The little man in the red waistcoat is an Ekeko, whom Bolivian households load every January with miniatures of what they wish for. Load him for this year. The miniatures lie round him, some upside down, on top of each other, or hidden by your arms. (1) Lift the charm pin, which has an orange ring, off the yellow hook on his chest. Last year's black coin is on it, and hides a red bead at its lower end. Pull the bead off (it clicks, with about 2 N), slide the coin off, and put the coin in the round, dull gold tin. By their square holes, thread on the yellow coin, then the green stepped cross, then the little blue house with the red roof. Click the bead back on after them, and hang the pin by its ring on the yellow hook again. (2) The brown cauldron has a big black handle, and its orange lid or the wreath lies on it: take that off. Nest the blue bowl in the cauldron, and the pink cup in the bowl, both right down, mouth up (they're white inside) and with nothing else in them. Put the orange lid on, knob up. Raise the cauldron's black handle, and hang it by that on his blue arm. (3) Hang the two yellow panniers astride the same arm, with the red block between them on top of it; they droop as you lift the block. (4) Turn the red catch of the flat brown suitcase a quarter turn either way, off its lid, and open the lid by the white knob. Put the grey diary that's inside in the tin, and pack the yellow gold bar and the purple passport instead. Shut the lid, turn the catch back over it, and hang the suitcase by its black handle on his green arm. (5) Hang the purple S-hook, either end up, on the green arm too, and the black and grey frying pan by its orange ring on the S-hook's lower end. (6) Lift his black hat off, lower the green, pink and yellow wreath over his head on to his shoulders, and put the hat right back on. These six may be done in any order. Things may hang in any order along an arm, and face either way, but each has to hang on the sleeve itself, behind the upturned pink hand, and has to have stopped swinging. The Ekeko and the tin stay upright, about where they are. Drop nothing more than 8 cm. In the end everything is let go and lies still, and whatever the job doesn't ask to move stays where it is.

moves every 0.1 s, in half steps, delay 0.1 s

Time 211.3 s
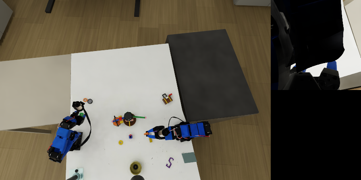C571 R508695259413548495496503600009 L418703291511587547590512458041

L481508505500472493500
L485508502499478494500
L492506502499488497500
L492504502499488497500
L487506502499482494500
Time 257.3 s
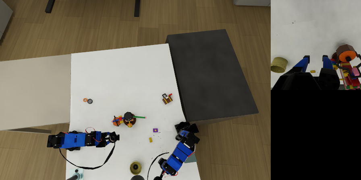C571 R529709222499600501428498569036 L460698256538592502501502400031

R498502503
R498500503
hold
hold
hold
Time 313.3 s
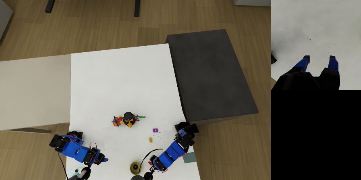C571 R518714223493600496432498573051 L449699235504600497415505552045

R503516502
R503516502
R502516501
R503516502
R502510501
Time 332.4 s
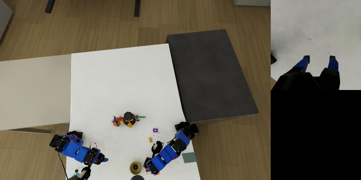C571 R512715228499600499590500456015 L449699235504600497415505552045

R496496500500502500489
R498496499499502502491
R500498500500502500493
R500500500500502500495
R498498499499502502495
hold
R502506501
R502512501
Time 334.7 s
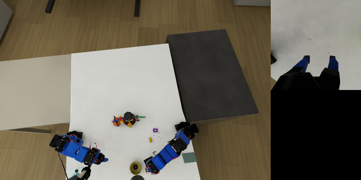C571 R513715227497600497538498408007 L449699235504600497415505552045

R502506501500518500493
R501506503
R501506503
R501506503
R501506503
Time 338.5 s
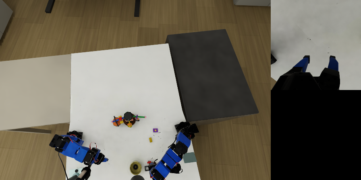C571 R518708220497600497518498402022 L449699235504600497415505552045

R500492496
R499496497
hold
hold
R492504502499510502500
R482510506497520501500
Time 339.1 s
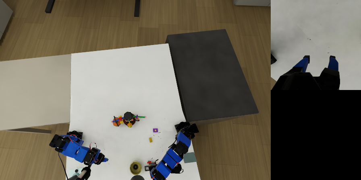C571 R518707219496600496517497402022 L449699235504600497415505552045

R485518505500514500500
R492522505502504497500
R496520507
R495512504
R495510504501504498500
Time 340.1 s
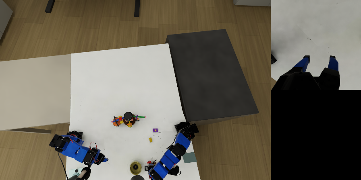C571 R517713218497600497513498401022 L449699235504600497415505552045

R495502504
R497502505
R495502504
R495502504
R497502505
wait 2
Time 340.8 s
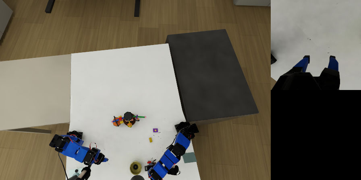C571 R516714219497600497512498401022 L449699235504600497415505552045

hold
R502502504501502498495
R503500507501502498495
R502498504501500498489
R499498502500500500490
R500498500499500502492
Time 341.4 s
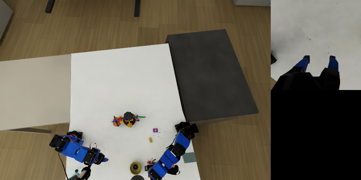C571 R516714220499600499512499401013 L449699235504600497415505552045

R500498500500500500493
R498498499500500500495
R498498499499500502495
R500498500500500500505
hold
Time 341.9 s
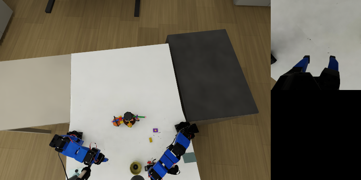C571 R516714220499600499512499401013 L449699235504600497415505552045

hold
R513488498
R522480499501496498500
R525478497
R527484498500498500500
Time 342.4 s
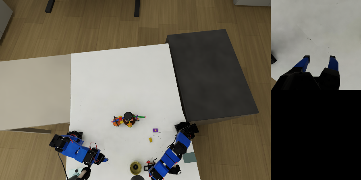C571 R518711220498600498511498401013 L449699235504600497415505552045

R530490497
R529496499
R524498496
R514498497
R512500496
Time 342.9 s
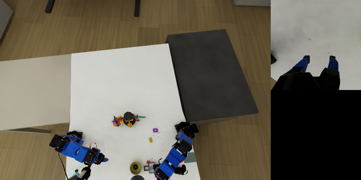C571 R524709221499600499512499401013 L449699235504600497415505552045

R514504497
R518504497
R518504497
R517504496
R509502496
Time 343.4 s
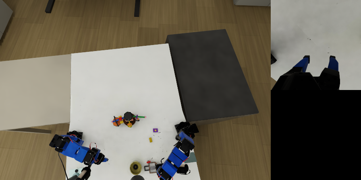C571 R527710221499600499512499401013 L449699235504600497415505552045

R505500496
R505500496
R505500496
R503500495
R503500495
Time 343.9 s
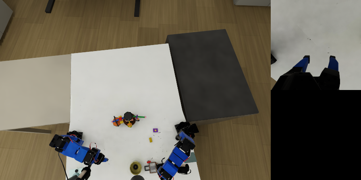C571 R527710221499600499512499401013 L449699235504600497415505552045

hold
hold
hold
hold
hold
R500500500500500500514
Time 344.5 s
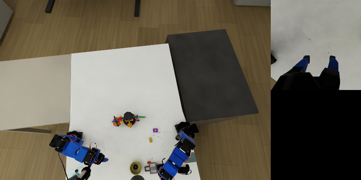C571 R528710221499600499512499401013 L449699235504600497415505552045

R500498500499500502510
R502500501500500500506
hold
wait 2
R499486497
R498472496
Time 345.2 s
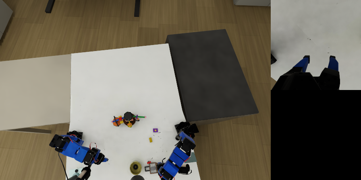C571 R528710221499600499512499401022 L449699235504600497415505552045

R489464495499500502500
R479460499496500502500
R472480499496498502500
R473500498
R477506500500500500500
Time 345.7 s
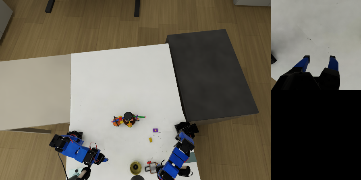C571 R525703219497600496513497401022 L449699235504600497415505552045

R481504500
R482504503499498502500
R482504503
R483504501
R483504501499500502500
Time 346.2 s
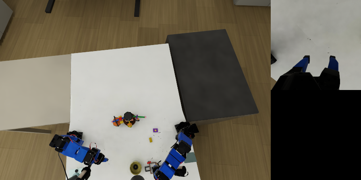C571 R521704218496600495514496401022 L449699235504600497415505552045

R488500504
R492500505
R493500503
R495500504
R495500504
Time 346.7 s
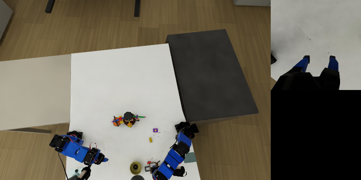C571 R520705218495600495514496401022 L449699235504600497415505552045

R495500504
hold
hold
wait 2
R506516499504494498500
R508530498505490496500
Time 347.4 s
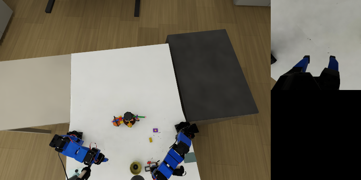C571 R519705218495600495516496401022 L449699235504600497415505552045

R507524497504494498500
R506522499504496498500
R504522498504494498500
R506522499504494498500
R504518498501496498500
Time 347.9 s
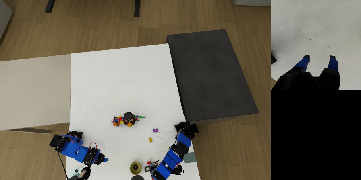C571 R519710218498600498519498402022 L449699235504600497415505552045

R506512499
R504512498
R502516497
R504516498
R504512498
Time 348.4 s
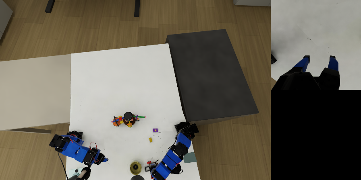C571 R519714219498600498519499402022 L449699235504600497415505552045

R504506498
R504504498
R504502498
R502500497
R502500497
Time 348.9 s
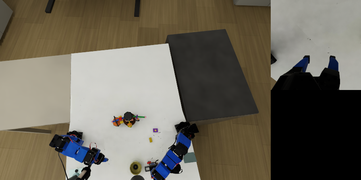C571 R519715219499600499519499402022 L449699235504600497415505552045

R502502497
R502500497
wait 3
R500506500
R503512499501498498500
R504512500
R500510500
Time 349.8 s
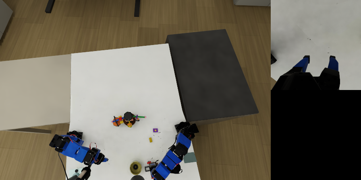C571 R520716218499600499520499402022 L449699235504600497415505552045

R502514501
R502512501
R502504501
hold
hold
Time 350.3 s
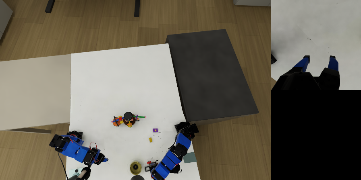C571 R520718218499600499521499402022 L449699235504600497415505552045

hold
R498498503500502500491
R493494507499504502491
R492494509498504503486
R494498506499504502489
R495498504500502500490
R496498502500502500494
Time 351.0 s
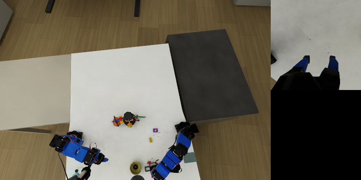C571 R520718219499600499521499402013 L449699235504600497415505552045

R496498502499502502494
R495498504499502502494
R497498505
R496498502
hold
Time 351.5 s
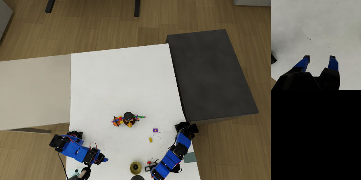C571 R520718219499600499521499402013 L449699235504600497415505552045

hold
R498480499
R497458498499500502490
R496456495
R499466497
R498482499
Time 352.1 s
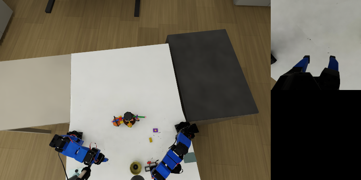C571 R520712219499600499520499402013 L449699235504600497415505552045

R497492498
hold
hold
hold
hold
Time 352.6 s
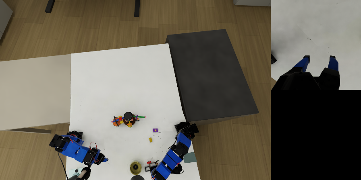C571 R520711219499600499520499402013 L449699235504600497415505552045

hold
R477494500492508509490
R453488497482514517490
R439480495479516522490
R444478496480514521490
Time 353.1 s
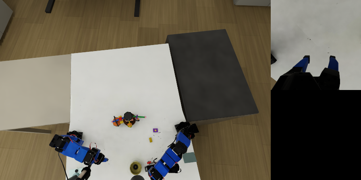C571 R513708219491599491514492401013 L449699235504600497415505552045

R464488497487508513490
R472492499490508513490
R466492502488510516490
R467492503489508514490
R483496501493504507490
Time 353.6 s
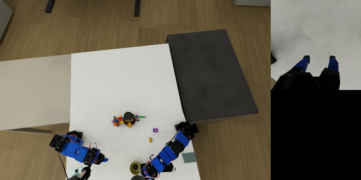C571 R502705218474594480507481402013 L449699235504600497415505552045

R485500502493506507490
R483502504492506509490
R484502507496506507490
R488502504496504507490
R486502503495504508490
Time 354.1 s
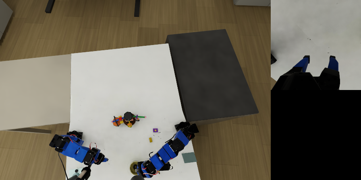C571 R498705219467591476505476403013 L449699235504600497415505552045

R488504504496504507490
R489502503497504505490
R494500501
hold
hold
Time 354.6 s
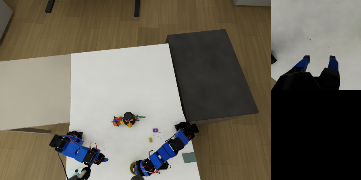C571 R496705219463589475503474404013 L449699235504600497415505552045

hold
R503510495500498500490
R506518490
R507522493
R505520496
R504518498
R504516498
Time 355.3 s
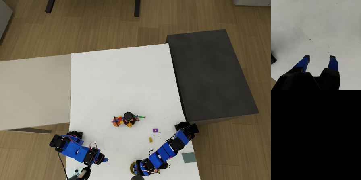C571 R495709219462589474504473404013 L449699235504600497415505552045

R504516498
R504516498501498498490
R504514498
R504510498
R504506498
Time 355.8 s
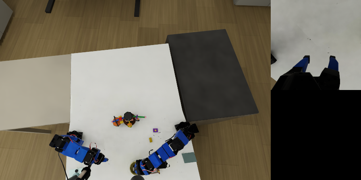C571 R495711219462589474503473404013 L449699235504600497415505552045

R503504495
R502504497
R502502497
R502502497
hold
